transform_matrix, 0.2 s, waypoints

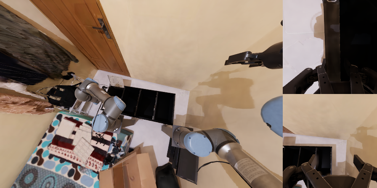R 374 -362 1275, 49 1 -87, -1 -100 -1, 88. L 416 789 291, 16 -2 -99, -4 -100 2, 45. Camera 71 -20 1598, 31 15 -94, 18 -98 -10
right matrix: 0.874 -0.006 0.486 0.374 -0.010 -1.000 0.005 -0.362 0.486 -0.009 -0.874 1.275; gripper: 0.088
left matrix: 0.987 -0.041 0.157 0.416 -0.038 -0.999 -0.024 0.789 0.158 0.017 -0.987 0.291; gripper: 0.045

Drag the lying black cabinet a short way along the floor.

left matrix: 0.986 -0.036 0.163 0.412 -0.033 -0.999 -0.022 0.790 0.163 0.016 -0.986 0.290; gripper: 0.044
